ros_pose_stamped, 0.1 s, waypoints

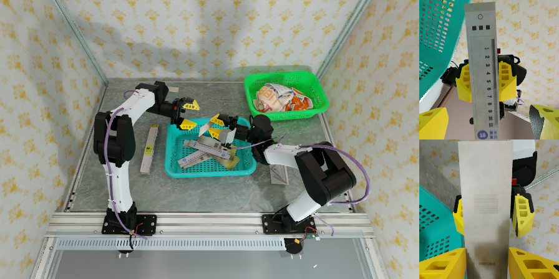R 321 -11 206, 30 95 1, 50 -16 85, 34. L 364 54 203, -22 -97 -10, 47 -20 86, 65. Camera -112 3 855, 50 -1 -87, 0 -100 0
right_pose: {position: {x: 0.3213, y: -0.0114, z: 0.2058}, orientation: {x: -0.293, y: -0.641, z: -0.704, w: 0.090}}
right_gripper: {position: 0.0344}
left_pose: {position: {x: 0.3643, y: 0.0543, z: 0.2026}, orientation: {x: 0.734, y: 0.113, z: -0.245, w: 0.623}}
left_gripper: {position: 0.0646}

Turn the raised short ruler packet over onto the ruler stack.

right_pose: {position: {x: 0.3185, y: -0.0125, z: 0.2182}, orientation: {x: -0.276, y: -0.633, z: -0.718, w: 0.086}}
right_gripper: {position: 0.0286}
left_pose: {position: {x: 0.3626, y: 0.0552, z: 0.2089}, orientation: {x: 0.738, y: 0.108, z: -0.241, w: 0.620}}
